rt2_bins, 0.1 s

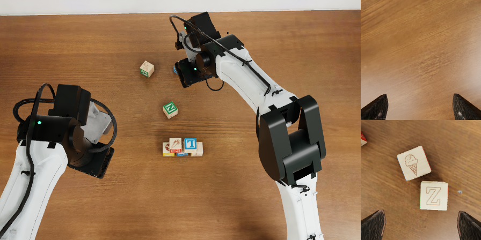R 505 -28 66, 35 18 -92, 40 -92 -3, 65. L 244 215 135, 12 -5 -99, -37 -93 0, 66. Camera 18 45 888, 39 -4 -92, -3 -100 3

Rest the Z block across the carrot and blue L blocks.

0 128 128 128 129 127 128 88 128 128 128 128 128 128 87
